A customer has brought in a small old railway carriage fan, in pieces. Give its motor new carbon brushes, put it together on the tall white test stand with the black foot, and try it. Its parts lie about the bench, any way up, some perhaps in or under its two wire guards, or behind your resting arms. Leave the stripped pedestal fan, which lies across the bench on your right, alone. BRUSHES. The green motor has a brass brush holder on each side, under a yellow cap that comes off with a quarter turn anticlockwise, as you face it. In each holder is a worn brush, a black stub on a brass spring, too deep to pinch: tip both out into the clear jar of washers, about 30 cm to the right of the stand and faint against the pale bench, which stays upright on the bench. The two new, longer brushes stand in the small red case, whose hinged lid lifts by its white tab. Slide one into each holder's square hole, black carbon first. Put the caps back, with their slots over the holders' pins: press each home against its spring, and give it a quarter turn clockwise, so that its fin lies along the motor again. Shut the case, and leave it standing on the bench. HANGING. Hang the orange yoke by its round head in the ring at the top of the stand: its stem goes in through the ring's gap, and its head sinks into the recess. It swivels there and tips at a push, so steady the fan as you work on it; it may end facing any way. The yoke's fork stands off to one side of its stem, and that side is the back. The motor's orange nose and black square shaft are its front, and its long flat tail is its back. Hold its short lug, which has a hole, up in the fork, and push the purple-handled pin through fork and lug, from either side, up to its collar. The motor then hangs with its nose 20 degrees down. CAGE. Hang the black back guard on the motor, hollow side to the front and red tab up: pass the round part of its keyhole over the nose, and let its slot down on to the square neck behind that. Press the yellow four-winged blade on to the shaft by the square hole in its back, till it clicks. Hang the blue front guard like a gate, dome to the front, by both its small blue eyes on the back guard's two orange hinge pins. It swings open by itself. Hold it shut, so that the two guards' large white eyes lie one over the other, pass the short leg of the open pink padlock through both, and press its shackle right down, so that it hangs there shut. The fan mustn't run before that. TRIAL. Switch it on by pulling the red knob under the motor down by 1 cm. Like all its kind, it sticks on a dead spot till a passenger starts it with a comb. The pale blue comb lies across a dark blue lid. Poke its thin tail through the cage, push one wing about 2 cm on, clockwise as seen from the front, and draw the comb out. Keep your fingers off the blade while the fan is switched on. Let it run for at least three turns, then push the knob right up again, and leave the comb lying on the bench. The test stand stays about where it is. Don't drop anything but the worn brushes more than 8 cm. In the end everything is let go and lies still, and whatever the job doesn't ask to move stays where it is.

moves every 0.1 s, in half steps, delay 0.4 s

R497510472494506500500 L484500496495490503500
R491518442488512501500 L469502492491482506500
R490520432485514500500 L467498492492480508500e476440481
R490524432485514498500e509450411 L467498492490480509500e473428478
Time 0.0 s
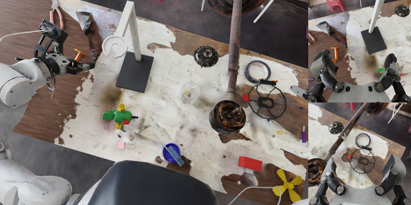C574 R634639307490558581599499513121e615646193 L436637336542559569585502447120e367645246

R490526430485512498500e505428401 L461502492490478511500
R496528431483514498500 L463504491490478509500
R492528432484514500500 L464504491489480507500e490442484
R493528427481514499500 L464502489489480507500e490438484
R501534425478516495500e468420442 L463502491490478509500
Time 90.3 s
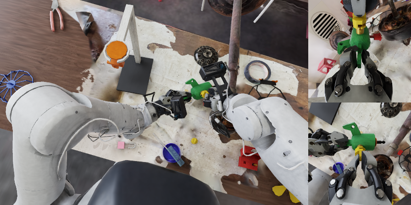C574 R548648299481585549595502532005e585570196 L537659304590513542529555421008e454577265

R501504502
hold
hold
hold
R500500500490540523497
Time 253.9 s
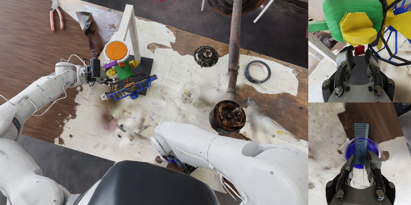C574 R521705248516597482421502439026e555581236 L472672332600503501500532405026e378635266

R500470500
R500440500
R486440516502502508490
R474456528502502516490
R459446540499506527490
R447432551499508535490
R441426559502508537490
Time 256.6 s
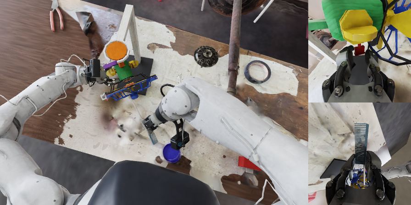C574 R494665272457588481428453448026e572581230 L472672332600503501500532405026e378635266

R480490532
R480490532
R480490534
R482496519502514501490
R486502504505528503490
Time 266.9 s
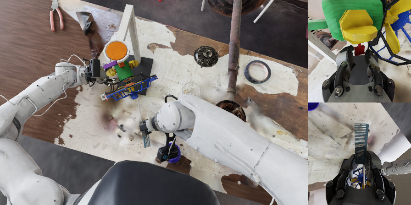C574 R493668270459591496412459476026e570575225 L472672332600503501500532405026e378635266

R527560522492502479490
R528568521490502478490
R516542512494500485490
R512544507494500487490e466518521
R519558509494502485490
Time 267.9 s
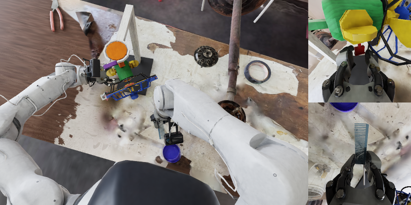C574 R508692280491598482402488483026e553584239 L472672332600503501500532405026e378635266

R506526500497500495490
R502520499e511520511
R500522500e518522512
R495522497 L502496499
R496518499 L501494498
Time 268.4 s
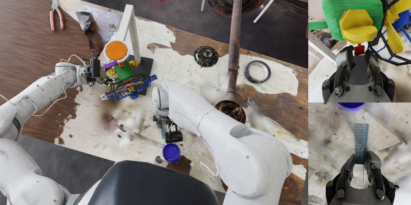C574 R511702280499598478401495484026e549590244 L472672332600503501500532405026e378635266

R496514501 L501492498
R498508501502500499520 L503488497
R500504500502500499520 L503484495
R499502498500500500516e514510505 L505480495
Re516512504 L507478494
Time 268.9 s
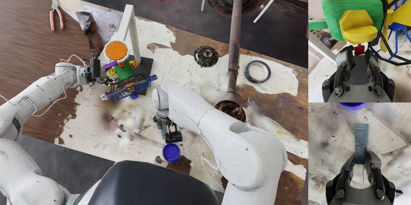C574 R512706280499597477401496484026e551594246 L472672332600503502501532405026e378635266

R493502498 L507478496
R495500497 L505480497501502496490
L505480497501502496490
L506480498503502495490
L506480498503502495490
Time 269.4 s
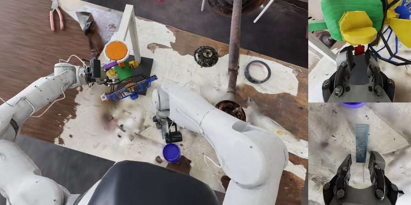C574 R512707280500598478401496484044e553595247 L471672332600505502501532405026e377634265

L506480498
L506480498
L506482498
L506482498
L506480498
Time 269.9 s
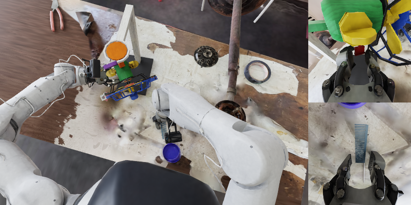C574 R512707280500598478401496484044e553596247 L471672331600505502500532405026e377634265

L506480498
L506482498
L506482498
L506480498
L506480498
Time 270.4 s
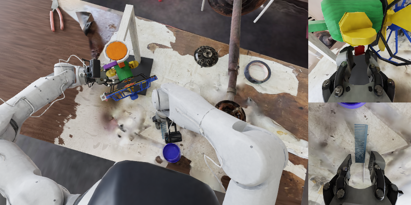C574 R512707280500598478401496484044e553596247 L471672332600505502500532405026e377634265

L506482498
L506482498
L506480498
L506480498
L506482498
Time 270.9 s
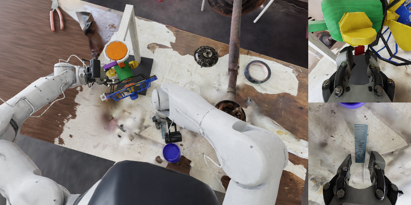C574 R512707280500598478401496484044e553596247 L471672332600505502500532405026e377634265

L506482498
L506480498
L506480498
L506482498
L506482498
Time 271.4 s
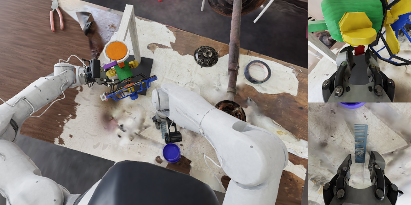C574 R512707280500598478401496484044e553596247 L471672331600505502500532405026e377634265

L506480498
L506480498
L506482498
L506482498
L506480498
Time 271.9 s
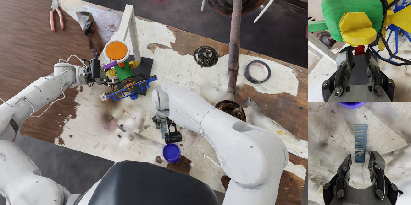C574 R512707280500598478401496484044e553596247 L471672331600505502500532405026e377634265

L506480498
L506482498
L506482498
L506480498
L506480498
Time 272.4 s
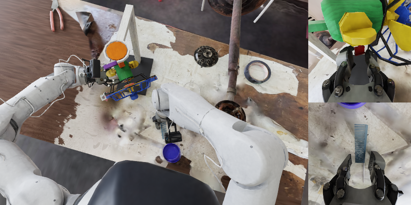C574 R512707280500598478401496484044e553595247 L471672331600505502500532405026e377634265

L506482498
L506482498
L506480498
L506480498
L506482498
L506482498
R502472506 L506480498501502496514
R501442512 L506480498501502496510
R500446516 L506482498501502496507
R501444518 L506482498
R502434514 L506482498
R501444518 L506482498
R499474513 L493482498
R499492504 L479486499
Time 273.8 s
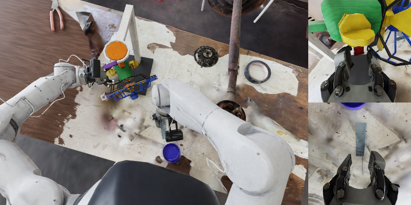C574 R512698281500597477401496485044e553592244 L471672331600505502500532405035e377634265

R499496502 L469492502
R501498504 L468494502
R501498502 L465494501
L468496502
L472496503
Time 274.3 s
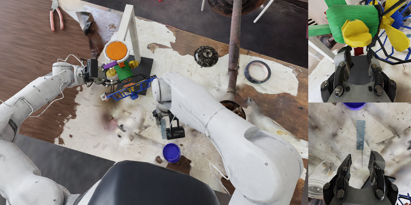C574 R512691283500597478401496485044e553588242 L469670331600503501500532405035e376634264

L478496502
L480496501
Re509506504 L484496500
Re509506504 L484496500
L484498500
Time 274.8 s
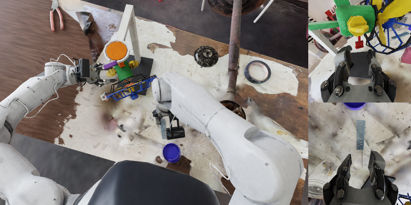C574 R512690283500597478401496485044e553588242 L462669331600503501500532405035e374633262

L484498502
L490498501
L494498502
hold
hold
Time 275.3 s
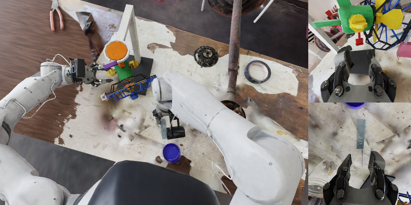C574 R512690283500598478401496484044e554588242 L458669331600503501500532405035e374632261

hold
hold
hold
hold
hold
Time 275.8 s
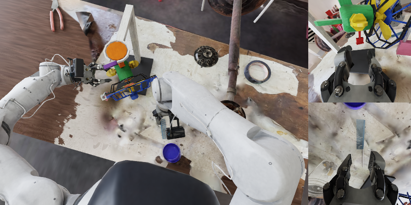C574 R512690283500598478401496484044e554588242 L457669331600503501500532405035e374632261

hold
hold
hold
hold
hold
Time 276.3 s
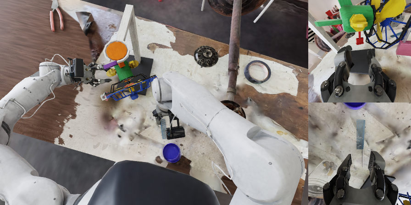C574 R512690283500598478401496484044e554588242 L457669331600503501500532405035e374632261

hold
hold
hold
hold
hold
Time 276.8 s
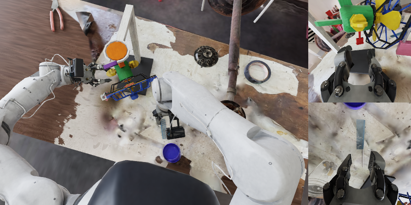C574 R512690283500598478401496484044e554588242 L457669331600503501500532405035e373632261

hold
hold
hold
hold
hold
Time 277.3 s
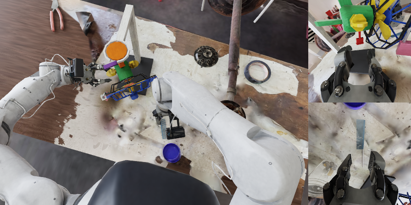C574 R512690283500598478401496484044e554588242 L457669331600503501500532405035e373632261

hold
hold
hold
hold
hold
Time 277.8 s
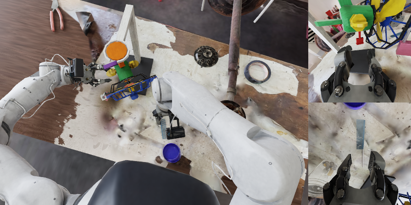C574 R512690283500598478401496484044e554588242 L457669331600503501500532405035e373632261

hold
hold
hold
hold
hold
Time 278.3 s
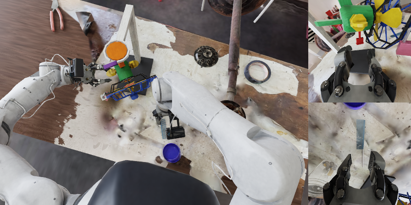C574 R512690283500598478401496484044e554588242 L457669331600503501500532405035e373632261

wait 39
L523504500
L546510502
L558512499499500498500
L551510499
L537510498
L527504499
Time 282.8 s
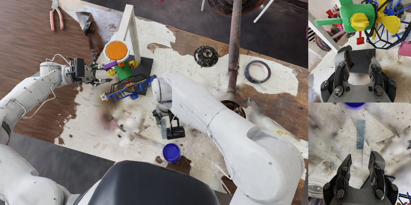C574 R512690283500598478401496484044e554588242 L459670332600503502501532405035e374632262

L521502501
L518500499
L518500499
L512498499500500500466
L508498498500500500466
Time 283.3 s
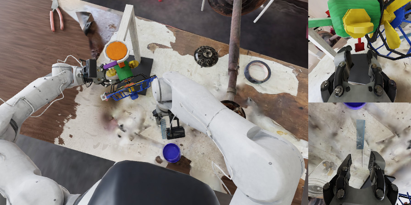C574 R512690283500598478401496484044e554588242 L469672332600503502501532405035e377634265

L504498499500500500476
L502498499502502499476
L502498499502502499476
L504494499
L505488497
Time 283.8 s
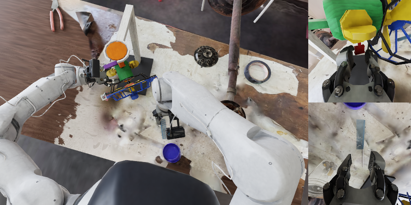C574 R512690283500598478401496484044e554588242 L471672332600503502501531405025e377635265

L507484494
L507482494
L507482494
L505482495
L505486497
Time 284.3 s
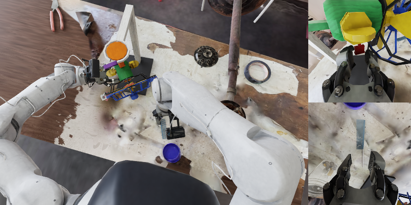C574 R512690283500598478401496484044e554588242 L471671332600503502501532405025e377634265

L506488498
L506488498
L506488498
L506488498
L506488498
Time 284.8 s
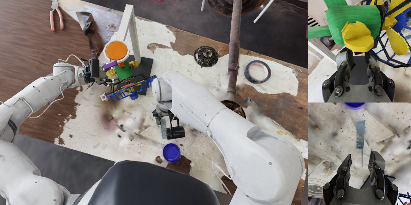C574 R512690283500598478401496484044e554588242 L471670331600504502501532405025e376633264

L506488498
L504488499
L502490499
L502494501
hold
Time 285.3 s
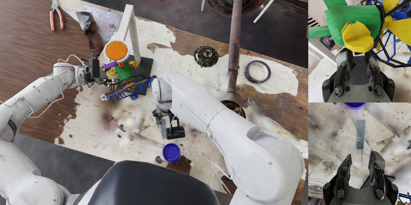C574 R512690283500598478401496484044e554588242 L472670331600504502501532405025e376633264

L499496502
hold
hold
hold
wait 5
L501500504
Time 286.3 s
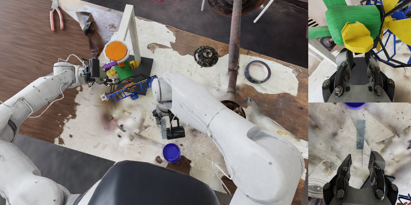C574 R512690283500598478401496484044e554588242 L472668330600503501500532405025e376633264

L502500506
L502502508
L502502508
L501506504
L500508500
L500512500
L500514500
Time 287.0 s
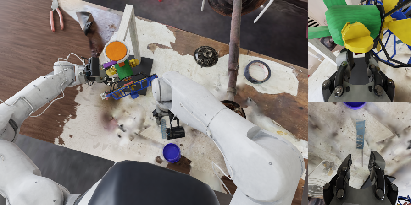C574 R512690283500598478401496484044e554588242 L472668332600502502501532405025e377634265

L499514498
L499512498
L499508498
L499506498
L499506498
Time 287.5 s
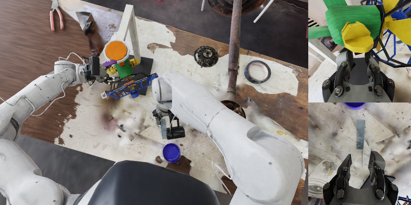C574 R512690283500598478401496484044e554588242 L472668332600502501501532405025e378634266

L499506498
L501506498
L502506499
L500504500
hold
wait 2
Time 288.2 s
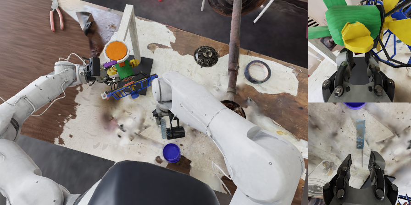C574 R512690283500598478401496484044e554588242 L472669332600503501501532405025e378634266

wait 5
L500502500498500501514
L500500500498500501510
L500500500500500500507
hold
hold
L499504498
L487504499
L475502498
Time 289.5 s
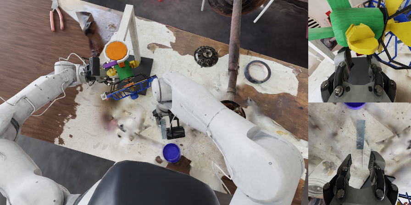C574 R512690283500598478401496484044e554588242 L472669332600502502501532405034e377634266

L467504501
L467504501
L465506499
L465506499
L471506499
L477506500
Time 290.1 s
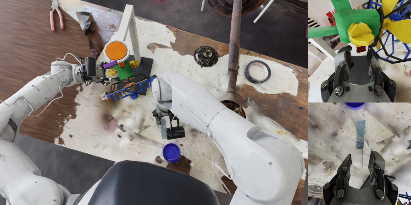C574 R512690283500598478401496484044e554588242 L468668332600502501501533405034e376634264

L481506499
L481506499
L483506498
L484506500
L484506500
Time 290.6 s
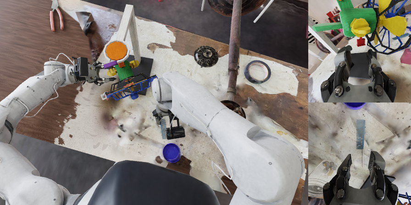C574 R512690283500598478401496484044e554588242 L462668332600502501501533405034e375633263

L487506499
L493506498
L496506499
L498506499
L498506499
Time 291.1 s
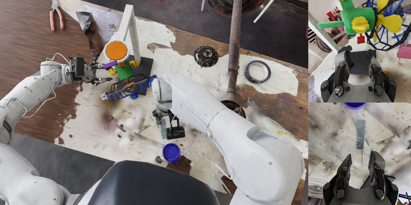C574 R512690283500598478401496484044e554588242 L458668332600502501501533405034e374633262

L499506498
L499506498
L498506499
L498506499
L499506498
L499506498
L499506498
L499506496
L499506496
L499506498
L498506499
L498506499
L498506499
L498506499
L498506499
L498504501
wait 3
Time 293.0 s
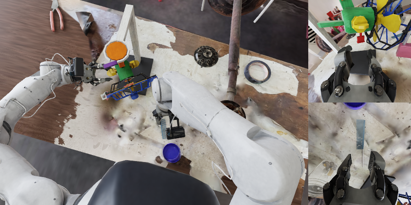C574 R512690283500598478401496484044e554588242 L458668332600502501501532405034e374632262

hold
hold
hold
hold
hold
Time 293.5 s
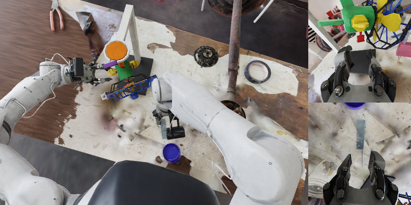C574 R512690283500598478401496484044e554588242 L457669332600502502501532405034e374632262

done
